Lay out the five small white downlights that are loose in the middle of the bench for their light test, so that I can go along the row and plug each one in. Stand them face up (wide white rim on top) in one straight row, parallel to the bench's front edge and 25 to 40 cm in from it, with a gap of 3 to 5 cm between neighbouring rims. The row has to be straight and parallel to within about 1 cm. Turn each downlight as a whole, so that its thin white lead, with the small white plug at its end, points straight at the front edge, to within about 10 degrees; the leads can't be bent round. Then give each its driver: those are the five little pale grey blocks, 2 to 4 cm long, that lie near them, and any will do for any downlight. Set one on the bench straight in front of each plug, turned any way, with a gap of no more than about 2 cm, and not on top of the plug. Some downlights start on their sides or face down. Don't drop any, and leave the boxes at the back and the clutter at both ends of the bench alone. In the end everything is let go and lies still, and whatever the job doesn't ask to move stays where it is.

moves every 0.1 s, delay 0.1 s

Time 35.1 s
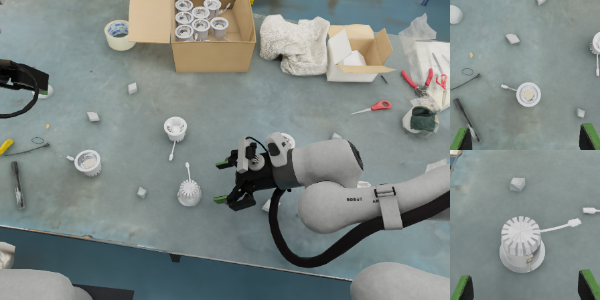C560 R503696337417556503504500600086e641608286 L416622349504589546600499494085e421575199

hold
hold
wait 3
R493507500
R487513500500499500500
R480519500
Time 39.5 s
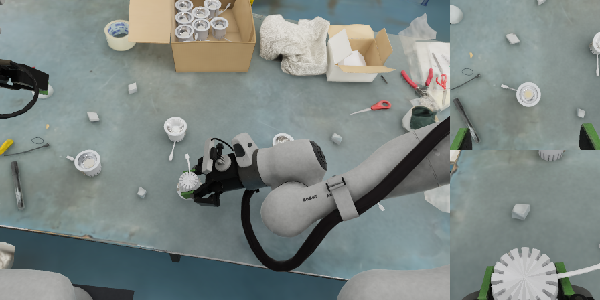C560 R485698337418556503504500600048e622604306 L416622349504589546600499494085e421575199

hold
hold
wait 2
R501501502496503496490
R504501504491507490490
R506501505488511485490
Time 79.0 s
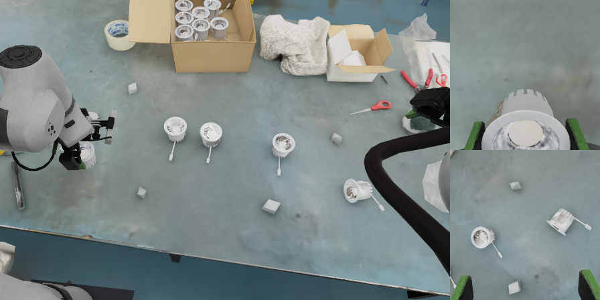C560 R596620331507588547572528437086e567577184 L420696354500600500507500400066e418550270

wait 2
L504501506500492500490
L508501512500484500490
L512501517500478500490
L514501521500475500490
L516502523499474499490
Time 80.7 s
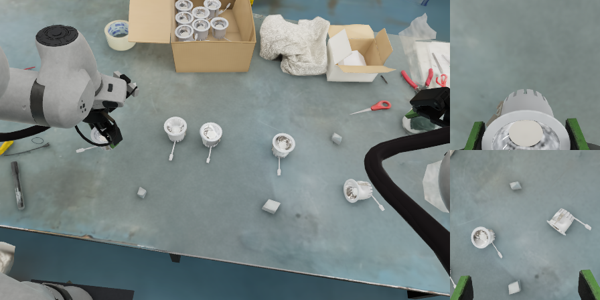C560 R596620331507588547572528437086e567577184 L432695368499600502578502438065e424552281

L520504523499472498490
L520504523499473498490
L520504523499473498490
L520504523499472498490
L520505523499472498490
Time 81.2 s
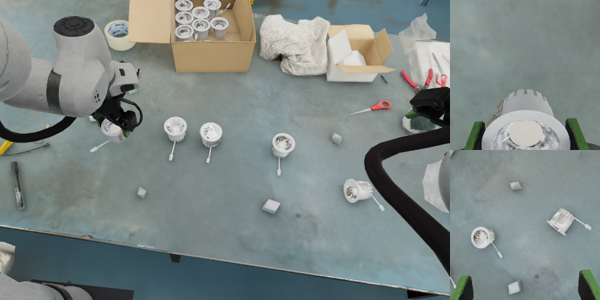C560 R596620331507588547572528437086e567577184 L438695375498600502595502468065e428554286

L520505523499472498490
L520505522499472498490
L520505523499472498490
L520505523499472498490
L520509523499472498490
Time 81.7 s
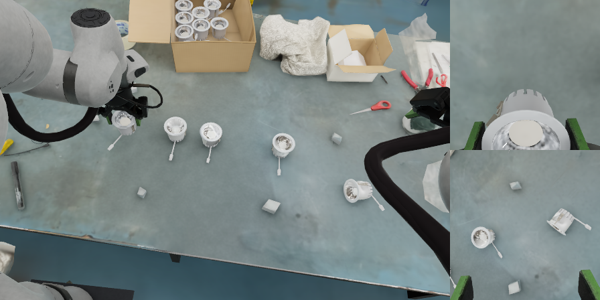C560 R596620331507588547572528437086e567577184 L443695381498600501600502502065e431556290

L519513523499472498490
L516521519499478498490
L512525515499484498490
L509527512499489498490
L507522511500492498490
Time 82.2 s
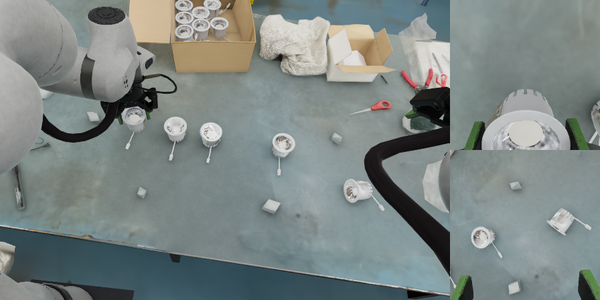C560 R596620331507588547572528437086e567577184 L448699385498600500596502529065e436559296

L506520511501495498490
L507517511502497498490
L507516510502498498490
L507515510502498498490
L507515509502498498490
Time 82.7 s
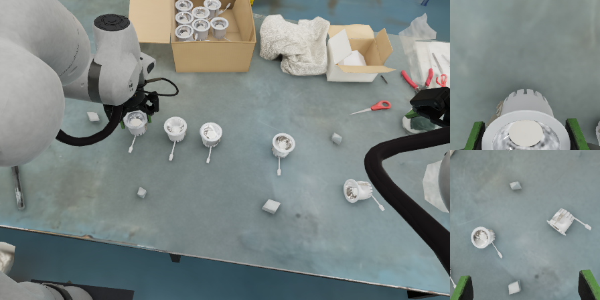C560 R596620331507588547572528437086e567577184 L448704386497600498594504533065e438561300

L507516509503498497490
L507514509503499497490
L506512508503499497490
L505509508502499497490
L505506508502499497490
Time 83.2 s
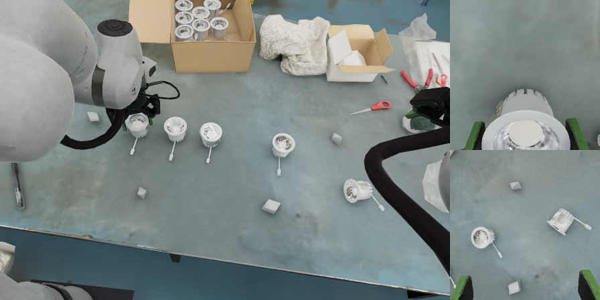C560 R596620331507588547572528437086e567577184 L448707386497600498594504534065e439563302

L505505508502499497490
L505505508502499497490
L504505507
L501505505
L499503503
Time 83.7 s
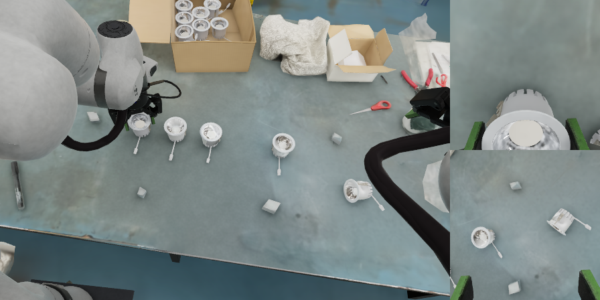C560 R596620331507588547572528437086e567577184 L450708387499600500593501536065e440564302

L499501502
hold
hold
hold
L499500501500501500520
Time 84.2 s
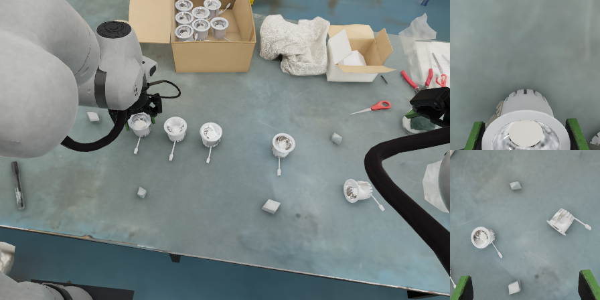C560 R596620331507588547572528437086e567577184 L450709388500600500593500536066e439564303

L499499501500501500520
L499500501500501500520
L500500500500500500514
L501499498500500500505
L501497498
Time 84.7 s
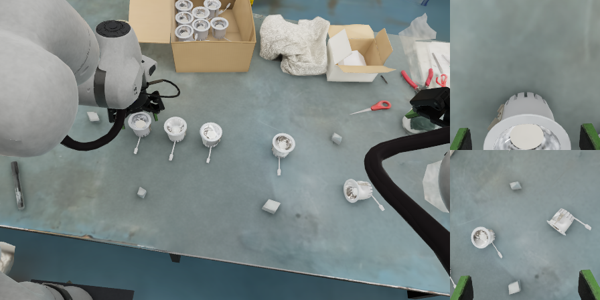C560 R596620331507588547572528437086e567577184 L450709389500600500594500535086e439564303

L501486498
L501475498
L500453497
L499434494
L497443491
L496458488498499502500
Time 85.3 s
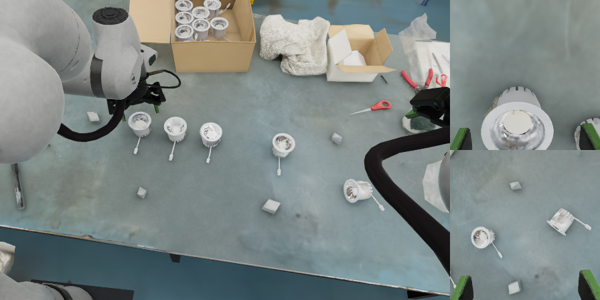C560 R596620331507588547572528437086e567577184 L451699391502600502594498534085e437561300

L495479486498498503500
L495493485497498504500
L495499485497498504500
L496499485497498503500
L497497488498498502500
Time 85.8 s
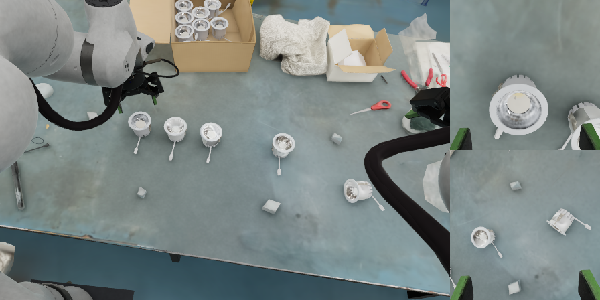C560 R596620331507588547572528437086e567577184 L450692390501600502594498533085e434558295

L498495492
L499495496
L499496498
L500498499
hold
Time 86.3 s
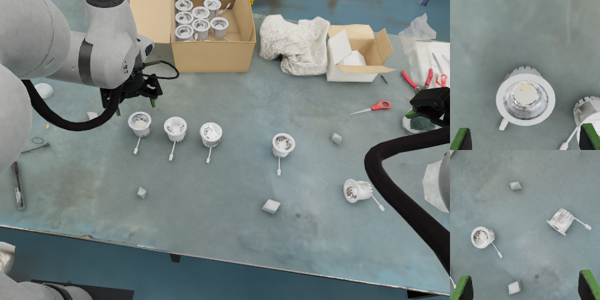C560 R596620331507588547572528437086e567577184 L450691388500600500594500535085e434557293

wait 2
L500501502
L500501502
L500501502
L500501502
L500501502
L500501502
L507502505501504501500e503502504
L527506511504514502500e509505508
L560512519509528503500e518510514
L602519525515545502500e528516522
L644525521520559500500e536523528
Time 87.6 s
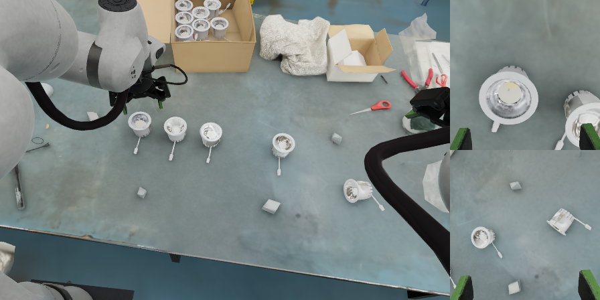C560 R596620331507588547572528437086e567577184 L458691389498600505598501520085e436558293

L614523514515546499500e530520525
L636523499516552496500e532525527
L659518481518560491500e533528527
L625512484515547492500e525523522
L649506459515552487500e528526522
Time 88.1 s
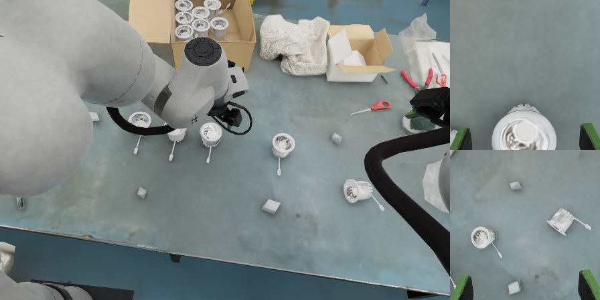C560 R596620331507588547572528437086e567577184 L511698384513596523589499454085e448564299

L598503473511536490500e518520518
L622494450514543485500e521523519
L636484428516547480500e523526518
L607486441512536483500e518522516
L603480431510534481500e518523515
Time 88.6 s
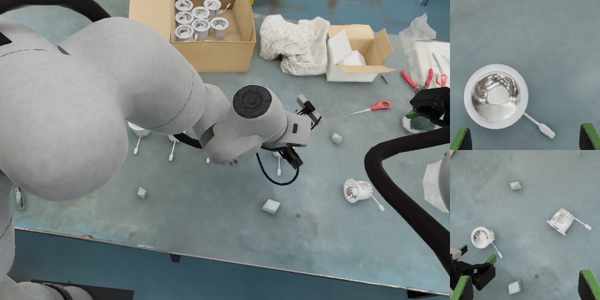C560 R596620331507588547572528437086e567577184 L558695360543588522549498413085e456570302

L586477439509530481500e515521514
L568478452508524483500e512518513
L542486473505515488500e507514511
L520493495503507493500
L508496508502502495500
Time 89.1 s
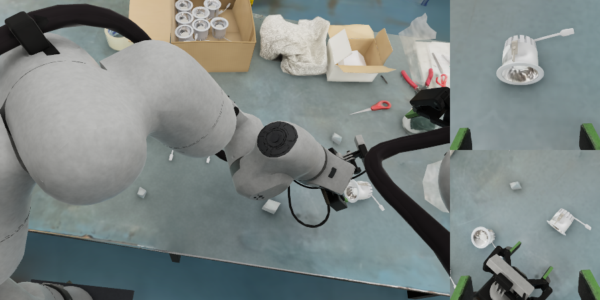C560 R596620331507588547572528437086e567577184 L584689335563577511518499402085e462575304

L504497512501500496500
L504497510500499496500
L504497508500499496500
L504498505
L503500503
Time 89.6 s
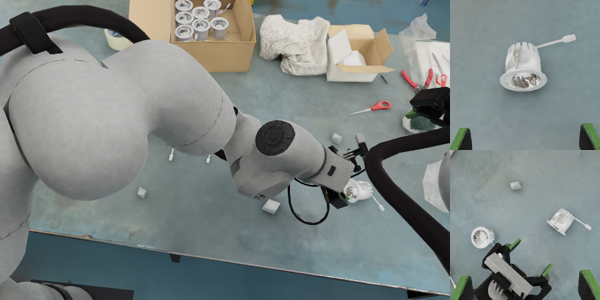C560 R596620331507588547572528437086e567577184 L585688337565575511517500401085e462576305

L502500501
hold
hold
hold
hold
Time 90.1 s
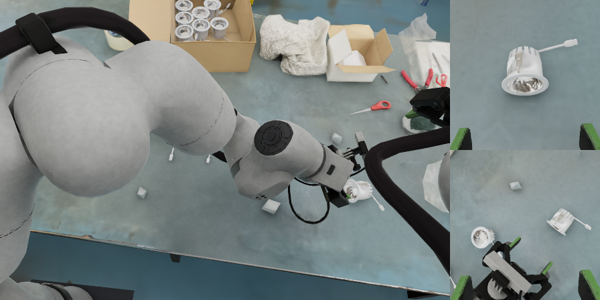C560 R596620331507588547572528437086e567577184 L586688337566574511517499401085e462578307

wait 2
L505508501
L511517502
L517525503
L522531504501501501500
L525533505
L527533506
L527532507
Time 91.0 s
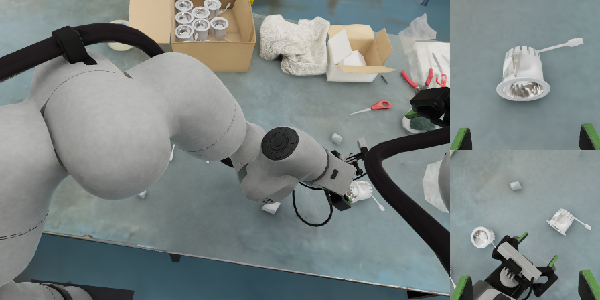C560 R596620331507588547572528437086e567577184 L590696337566575510517499401085e467583308

L527531508
L528531508
L528530508
L528529508
L527528508
